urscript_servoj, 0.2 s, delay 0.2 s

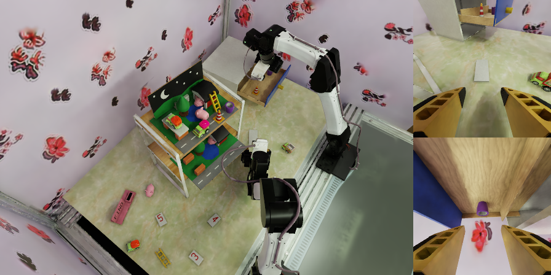R joints -8 125 122 -81 30 -99, 424 -450 161, 0 -50 -86, 100 -1 0, 57. L joints -56 115 44 46 5 2, 270 -101 48, 45 -79 -42, -87 -50 0, 59. Camera 119 448 1024, 31 -42 -86, -81 -59 0
servoj([-0.1369, 2.1843, 2.1224, -1.4182, 0.5217, -1.7278]) # right
rq_move(100) # right
servoj([-0.9764, 2.0007, 0.7661, 0.8092, 0.0866, 0.0428]) # left
rq_move(92) # left

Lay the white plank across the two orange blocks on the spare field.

servoj([-0.1369, 2.1843, 2.1224, -1.4191, 0.5217, -1.7278]) # right
rq_move(96) # right
servoj([-0.9927, 2.0595, 0.8274, 0.8025, 0.0477, 0.0251]) # left
